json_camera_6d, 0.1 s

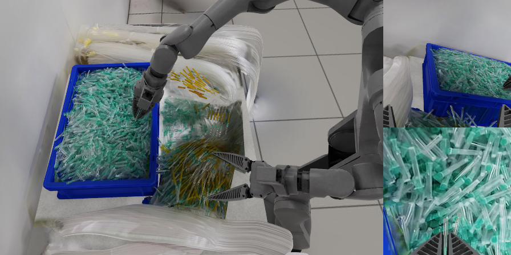R -206 -48 1159, -40 55 73, -90 -39 -20, 4. L 65 143 899, -91 0 42, 12 -95 28, 119. Camera 1068, 0 -56 -83
{"right": {"position": [-0.206, -0.048, 1.159], "rotation": [-0.173, 0.739, -0.652, -0.899, -0.389, -0.202], "gripper": 0.004}, "left": {"position": [0.065, 0.143, 0.899], "rotation": [-0.397, -0.302, -0.867, 0.125, -0.953, 0.276], "gripper": 0.119}}

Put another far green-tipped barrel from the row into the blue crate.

{"right": {"position": [-0.207, -0.044, 1.166], "rotation": [-0.172, 0.743, -0.647, -0.899, -0.386, -0.205], "gripper": 0.000}, "left": {"position": [0.065, 0.143, 0.899], "rotation": [-0.397, -0.302, -0.867, 0.125, -0.953, 0.276], "gripper": 0.119}}
